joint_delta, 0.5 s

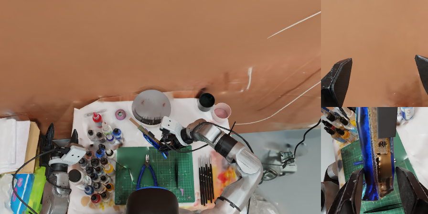R joints -83 -55 76 4 83 40 41, 275 -16 161, -9 74 -67, 88 -25 -40, 35. L joints 31 68 43 -44 -25 25 1, 294 284 292, 100 2 -3, -1 -61 -79, 71. Camera 14 -6 1121, 39 -1 -92, -2 -100 0

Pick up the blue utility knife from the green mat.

R582474457455587434476465 L438568363518604472632497
